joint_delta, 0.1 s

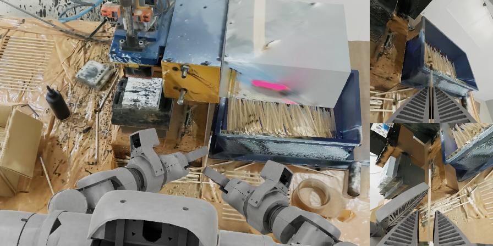R joints -114 -34 7 -146 97 -35 -30, 360 -54 186, 62 57 -55, -5 -67 -74, 26. L joints 99 0 4 -138 -62 57 23, 432 -26 171, 67 -55 -50, -5 -70 71, 3. Camera -172 -56 1147, 57 7 -82, 12 -99 0

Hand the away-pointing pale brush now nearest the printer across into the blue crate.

R528503470517489504494501 L500500500500500500500498
